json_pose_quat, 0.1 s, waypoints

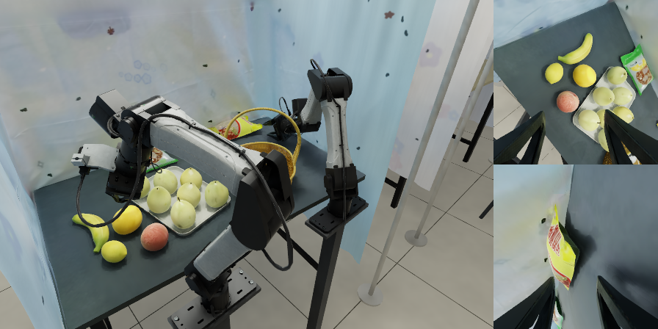R 482 -393 50, 90 16 -40, -38 -15 -91, 45. L 231 299 260, 52 15 -84, 73 -59 35, 65. Camera -384 459 719, 62 -53 -58, -65 -76 -1
{"right": {"position": [0.482, -0.393, 0.050], "rotation": [0.405, -0.663, 0.511, -0.368], "gripper": 0.045}, "left": {"position": [0.231, 0.299, 0.260], "rotation": [0.058, 0.846, 0.452, 0.277], "gripper": 0.065}}

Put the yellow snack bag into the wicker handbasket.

{"right": {"position": [0.485, -0.398, 0.062], "rotation": [0.414, -0.658, 0.489, -0.397], "gripper": 0.046}, "left": {"position": [0.231, 0.300, 0.260], "rotation": [0.059, 0.848, 0.448, 0.278], "gripper": 0.064}}
